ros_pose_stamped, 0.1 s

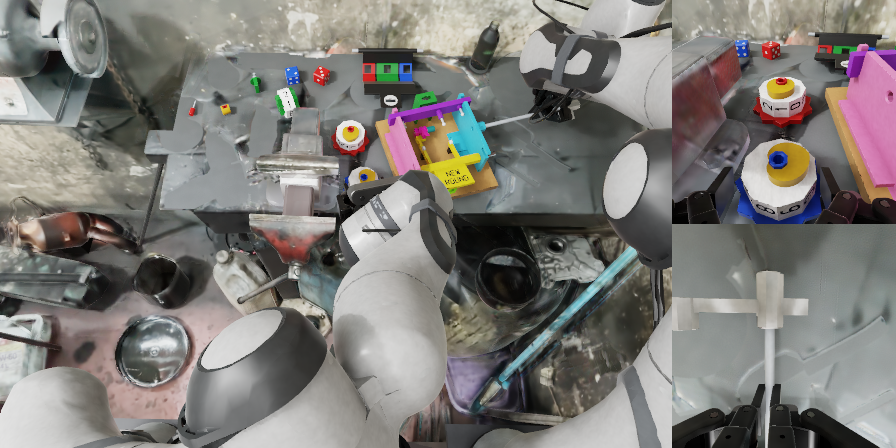R 698 -430 84, 11 2 -99, -95 -28 -11, 8. L 541 -60 35, 83 20 -52, 22 -97 -2, 74. Camera 72 -2 922, 39 0 -92, 2 -100 1
right_pose: {position: {x: 0.6976, y: -0.4297, z: 0.0840}, orientation: {x: -0.800, y: 0.597, z: -0.039, w: 0.041}}
right_gripper: {position: 0.0081}
left_pose: {position: {x: 0.5413, y: -0.0598, z: 0.0346}, orientation: {x: -0.867, y: -0.094, z: -0.485, w: 0.062}}
left_gripper: {position: 0.0744}

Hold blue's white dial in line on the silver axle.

right_pose: {position: {x: 0.6977, y: -0.4297, z: 0.0840}, orientation: {x: -0.800, y: 0.598, z: -0.040, w: 0.041}}
right_gripper: {position: 0.0000}
left_pose: {position: {x: 0.5499, y: -0.0597, z: 0.0263}, orientation: {x: -0.870, y: -0.091, z: -0.482, w: 0.050}}
left_gripper: {position: 0.0738}
